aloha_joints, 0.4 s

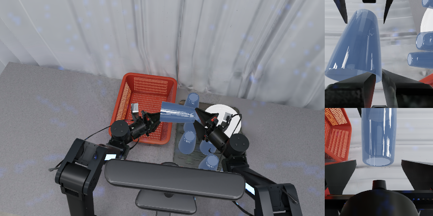R joints 10 95 37 60 -34 89, 414 -80 287, 72 69 -2, 2 1 100, 82. L joints -13 110 42 71 37 -92, 427 41 253, 63 -77 1, -2 -3 -100, 9. Camera 2 22 1048, 49 3 -87, 10 -100 2
[-0.233, 1.927, 0.726, 1.244, 0.653, -1.603, 0.10, 0.170, 1.661, 0.639, 1.041, -0.592, 1.559, 0.98]

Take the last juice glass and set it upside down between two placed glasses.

[-0.234, 1.918, 0.721, 1.263, 0.634, -1.612, 0.00, 0.233, 1.693, 0.679, 1.053, -0.529, 1.576, 1.00]
